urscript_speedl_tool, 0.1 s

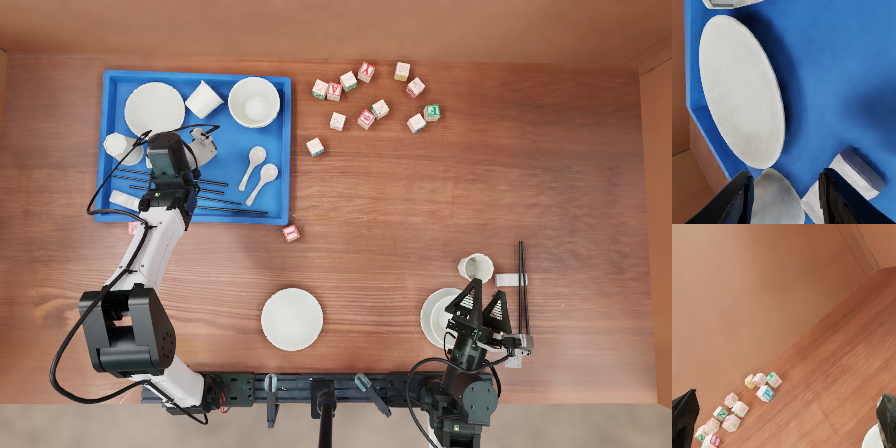R 305 739 -67, 35 -1 94, 73 63 -26, 91. L -346 882 243, -38 69 62, 34 73 -59, 32. Camera 940, 3 100 8, 100 -3 0

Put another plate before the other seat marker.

speedl(in_tool([0.000, 0.000, 0.000, 0.00, 0.00, 0.00]), a=5) # right
rq_move(0) # right
speedl(in_tool([0.000, 0.000, 0.000, 0.00, 0.00, 0.00]), a=5) # left
rq_move(164) # left
